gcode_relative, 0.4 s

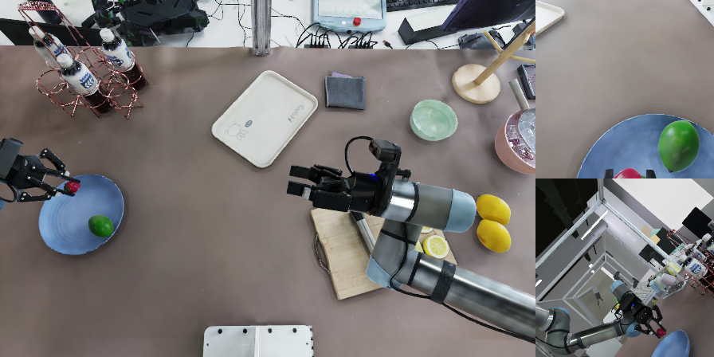R 402 -61 304, 21 98 0, 64 -14 -75, 88. L 452 470 105, -12 -63 -77, -98 18 0, 31. Camera 212 -14 816, 35 -2 -94, -1 -100 1

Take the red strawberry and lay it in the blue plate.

T1 G91 G1 X0.0 Y0.0 Z0.0 A0.0 B0.0 C0.0 S87.3
T2 G91 G1 X-8.6 Y-25.0 Z-59.1 A9.1 B-1.6 C6.9 S0.5
